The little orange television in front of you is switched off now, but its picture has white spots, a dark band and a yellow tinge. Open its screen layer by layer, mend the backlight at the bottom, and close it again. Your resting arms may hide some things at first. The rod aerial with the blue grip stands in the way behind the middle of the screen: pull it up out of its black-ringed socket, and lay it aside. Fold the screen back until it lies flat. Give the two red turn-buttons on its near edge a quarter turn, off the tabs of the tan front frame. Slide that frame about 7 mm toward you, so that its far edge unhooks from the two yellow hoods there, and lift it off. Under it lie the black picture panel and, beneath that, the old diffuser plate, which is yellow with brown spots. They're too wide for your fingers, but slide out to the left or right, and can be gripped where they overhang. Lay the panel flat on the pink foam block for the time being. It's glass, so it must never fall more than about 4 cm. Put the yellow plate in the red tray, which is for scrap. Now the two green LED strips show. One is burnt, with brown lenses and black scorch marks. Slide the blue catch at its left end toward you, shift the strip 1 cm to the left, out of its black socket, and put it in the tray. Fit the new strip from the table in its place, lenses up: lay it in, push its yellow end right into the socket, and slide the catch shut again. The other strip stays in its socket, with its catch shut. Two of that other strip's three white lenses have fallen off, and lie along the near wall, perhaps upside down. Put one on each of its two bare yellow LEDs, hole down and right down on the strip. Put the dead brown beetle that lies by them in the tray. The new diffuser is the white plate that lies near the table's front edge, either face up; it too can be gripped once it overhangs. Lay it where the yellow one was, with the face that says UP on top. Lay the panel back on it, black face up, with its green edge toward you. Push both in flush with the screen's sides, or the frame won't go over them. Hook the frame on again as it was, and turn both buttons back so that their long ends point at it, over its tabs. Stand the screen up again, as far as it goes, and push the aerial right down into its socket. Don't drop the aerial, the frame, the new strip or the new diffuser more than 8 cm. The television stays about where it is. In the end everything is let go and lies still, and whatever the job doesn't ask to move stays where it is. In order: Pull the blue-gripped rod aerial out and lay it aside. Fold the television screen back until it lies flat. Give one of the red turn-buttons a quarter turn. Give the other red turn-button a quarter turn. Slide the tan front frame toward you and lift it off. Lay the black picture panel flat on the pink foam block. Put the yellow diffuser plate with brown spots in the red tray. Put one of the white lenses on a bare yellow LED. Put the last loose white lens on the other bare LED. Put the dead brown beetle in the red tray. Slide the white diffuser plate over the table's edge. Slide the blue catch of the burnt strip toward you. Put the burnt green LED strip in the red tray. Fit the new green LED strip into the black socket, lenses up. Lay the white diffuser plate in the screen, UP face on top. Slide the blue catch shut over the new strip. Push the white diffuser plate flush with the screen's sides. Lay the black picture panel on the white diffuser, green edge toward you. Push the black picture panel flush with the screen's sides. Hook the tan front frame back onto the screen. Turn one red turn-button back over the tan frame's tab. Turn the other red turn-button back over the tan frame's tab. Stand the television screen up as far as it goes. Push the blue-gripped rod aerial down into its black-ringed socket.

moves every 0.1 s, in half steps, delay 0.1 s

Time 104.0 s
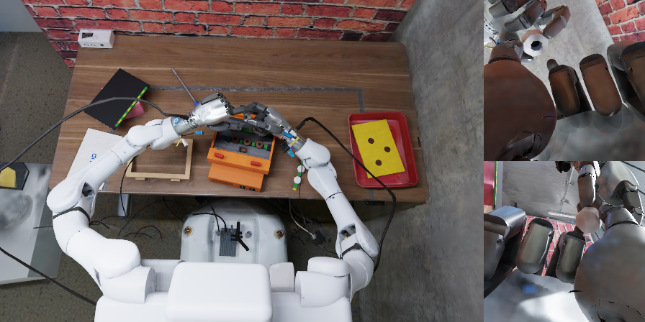C571 R514751378414451483537466413026e595755274 L512748377580556522541423549037e393725298

L456480500
R501506503508498488490 L444470503499492502540
R501514504515496473490 L446468505497486503540
R505514512519496466490 L461478509493474502536
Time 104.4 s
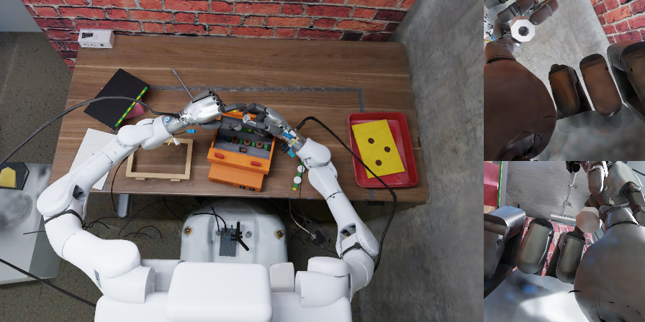C571 R513753378412457480536467413026e595754275 L505743377579556524539423551066e388722295

R506510513519494466490 L475486513489464501519
R505514512517494466490 L485496508485462499509
R505514512517494466490 L485498506486464498500
R505514512519494466490 L487498508487464496500
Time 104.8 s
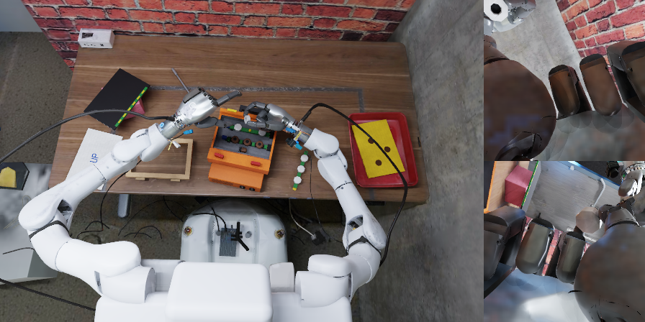C571 R514758379405485472531470410026e600748280 L500738380572557539522428566091e381719285

R503512509519494466490 L486500510485464495500e493518470
R503512509517494468490 L485502506483464494500e500526475
R503510509517494468490 L482502505484464491500
R503512511519494466490 L482506505483466488500
